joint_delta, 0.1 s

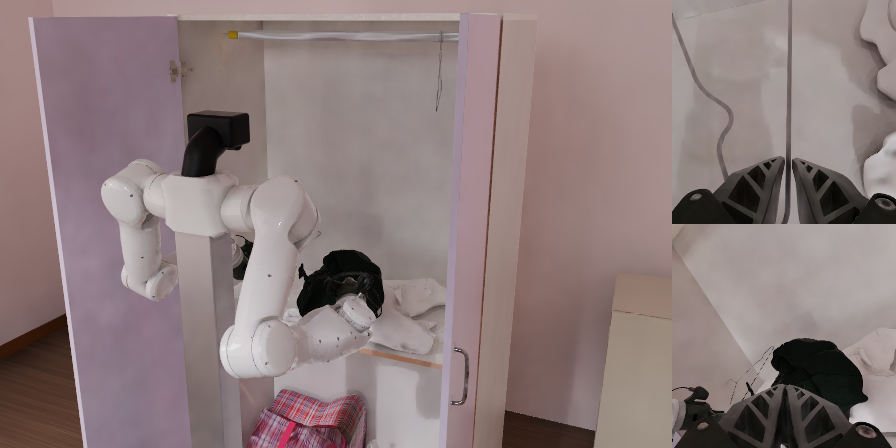R joints -137 -80 105 -125 46 5 33, 327 -189 299, 91 41 4, 36 -77 -52, 0. L joints 72 -74 -88 -75 2 45 -16, 579 283 123, 69 -5 -72, -18 -98 -10, 6. Camera -1102 -877 944, 85 44 -29, 46 -89 0

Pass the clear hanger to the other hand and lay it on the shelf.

R425477537525513452539500 L431471500641496508511494
